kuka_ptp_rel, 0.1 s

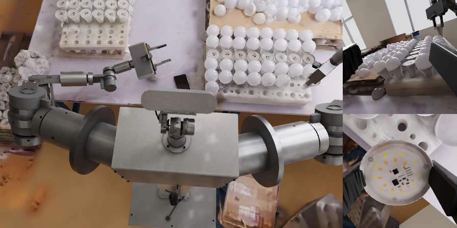R joints 128 -30 -81 -98 56 140 -28, 398 -628 218, 1 5 -100, 68 -73 -3, 61. L joints 47 51 -5 -93 -64 -25 32, 488 78 239, 31 -93 16, -88 -35 -31, 69. Camera -249 4 1370, 35 2 -94, 6 -100 0

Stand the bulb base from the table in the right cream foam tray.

R: PTP_REL {A1 -2.34, A2 1.58, A3 -0.60, A4 0.46, A5 0.89, A6 -2.67, A7 0.02}
R: GRIP(55.7)
L: GRIP(69.4)
